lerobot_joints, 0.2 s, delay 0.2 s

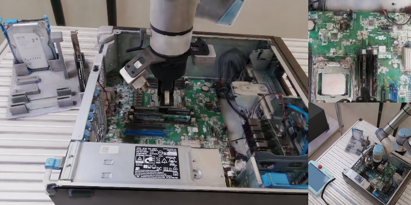R joints 61 -92 138 -138 -88 63, 376 -57 55, 0 2 -100, 100 -6 0, 3. Camera 759 -129 472, -69 9 -72, 6 100 7
{"j1.pos": 60.5, "j2.pos": -91.9, "j3.pos": 138.2, "j4.pos": -137.9, "j5.pos": -88.0, "j6.pos": 62.6, "grip.pos": 3}

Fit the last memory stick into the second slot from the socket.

{"j1.pos": 60.6, "j2.pos": -91.6, "j3.pos": 138.0, "j4.pos": -137.8, "j5.pos": -88.5, "j6.pos": 62.8, "grip.pos": 18}
